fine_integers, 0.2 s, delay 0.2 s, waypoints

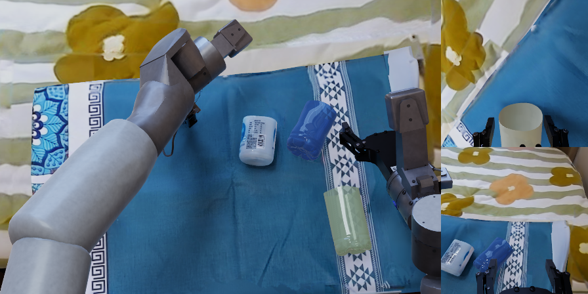R 470 -243 173, 81 9 -58, 12 -99 1, 70. L 593 70 36, 22 13 -97, -75 -62 -25, 70. Camera 105 20 1121, 34 -3 -94, -8 -100 0
47032,-24252,17320,-27468,-1755,-14195,7020,59316,7019,3564,-26391,12502,-2051,7020

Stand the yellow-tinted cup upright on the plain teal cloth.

47032,-24252,17320,-27468,-1755,-14195,7020,59368,7017,2920,-26363,12541,-2076,6363
